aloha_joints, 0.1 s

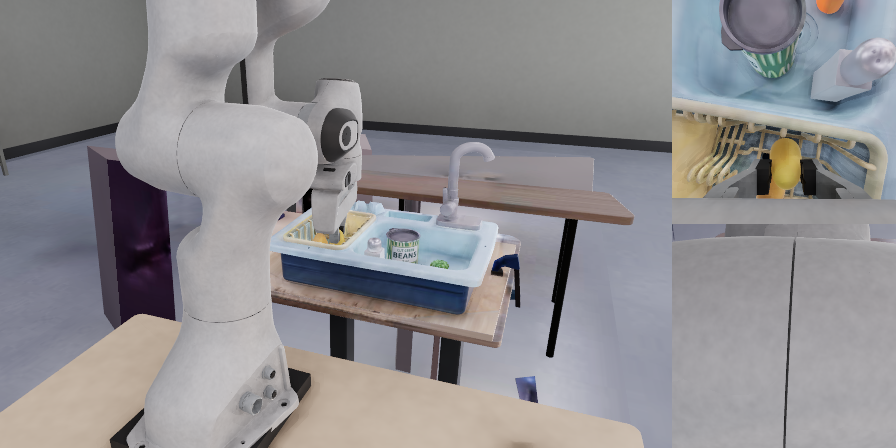R joints -7 2 7 -162 0 164 126, 364 0 85, -1 0 -100, -99 -15 1, 24. Camera -474 -352 467, 85 36 -37, 39 -92 -1
[-0.119, 0.037, 0.119, -2.828, 0.003, 2.856, 2.200, 0.31]

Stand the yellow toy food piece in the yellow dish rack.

[-0.117, 0.090, 0.109, -2.796, -0.047, 2.881, 2.244, 0.26]
